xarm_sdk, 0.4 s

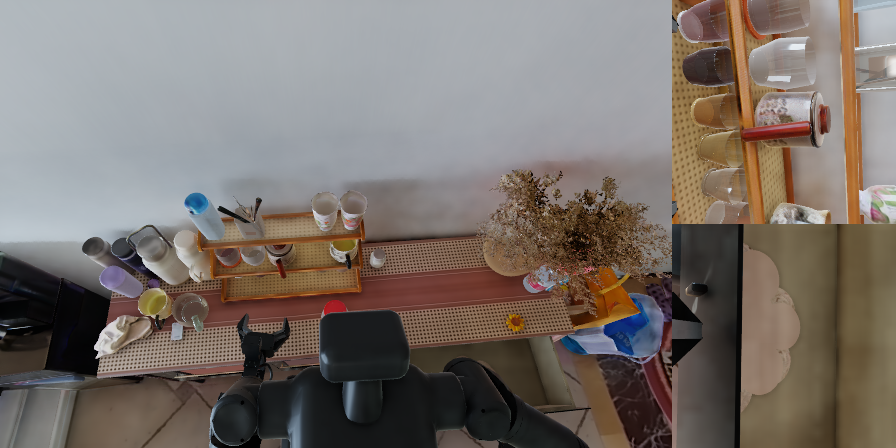R -90 -483 164, 68 5 -73, 7 -100 -1, 0. L 250 237 409, 95 -12 -29, -13 -99 -2, 107. Camera 6 55 1490, 44 -3 -90, -4 -100 1
right.set_servo_cartesian([-90.4, -482.7, 164.1, -179.1, -43.1, 3.2])
right.set_gripper_position(0)
left.set_servo_cartesian([250.0, 236.5, 408.9, -175.9, -73.3, -11.3])
left.set_gripper_position(849)

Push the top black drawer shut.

right.set_servo_cartesian([-74.5, -480.5, 143.5, -180.0, -45.2, 3.4])
left.set_gripper_position(850)
